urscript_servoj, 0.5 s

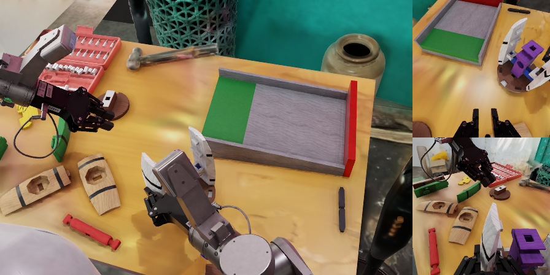R joints -9 36 -37 -109 16 8 9, 360 1 111, 59 74 -34, 78 -63 -1, 19. L joints -59 56 79 -89 -44 17 -41, 471 120 149, 20 -72 -67, -96 -27 0, 18. Camera 12 -202 725, 60 17 -78, 19 -98 -8
servoj([-0.1545, 0.6328, -0.6455, -1.9025, 0.2835, 0.1320, 0.1548]) # right
rq_move(186) # right
servoj([-1.0260, 0.9748, 1.3793, -1.5515, -0.7743, 0.2910, -0.7153]) # left
rq_move(189) # left

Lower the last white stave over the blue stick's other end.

servoj([-0.1493, 0.6326, -0.6509, -1.8803, 0.2767, 0.1218, 0.1642]) # right
rq_move(255) # right
rq_move(191) # left
